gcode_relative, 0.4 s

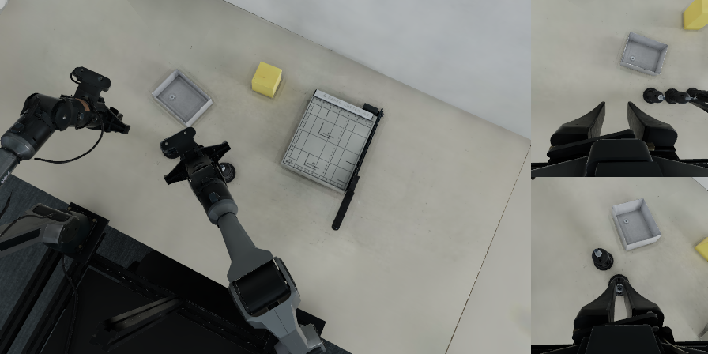R 283 112 88, 30 44 -85, 83 -56 1, 11. L 275 316 146, 34 -1 -94, -1 -100 1, 34. Camera 130 -156 1101, 17 8 -98, 43 -90 0

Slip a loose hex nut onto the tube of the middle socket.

T1 G91 G1 X0.7 Y0.8 Z0.5 A-4.8 B3.2 C-0.2 S0.0
T2 G91 G1 X0.0 Y0.0 Z0.0 A0.0 B0.0 C0.0 S34.0
